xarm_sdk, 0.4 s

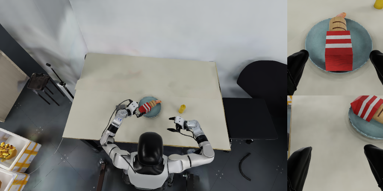R 268 -135 117, 15 84 -52, 98 -17 1, 69. L 379 76 104, 56 -67 -48, -77 -64 0, 81. Camera -95 42 1193, 47 1 -88, 7 -100 2
right.set_servo_cartesian([268.2, -134.8, 117.3, 179.3, -58.5, 80.6])
right.set_gripper_position(719)
left.set_servo_cartesian([379.0, 75.7, 104.4, -179.4, -61.4, -50.8])
left.set_gripper_position(841)

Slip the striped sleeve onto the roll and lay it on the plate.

right.set_servo_cartesian([268.2, -134.6, 117.4, 179.4, -58.4, 80.6])
right.set_gripper_position(730)
left.set_servo_cartesian([365.0, 90.7, 130.7, -180.9, -62.1, -49.9])
left.set_gripper_position(846)
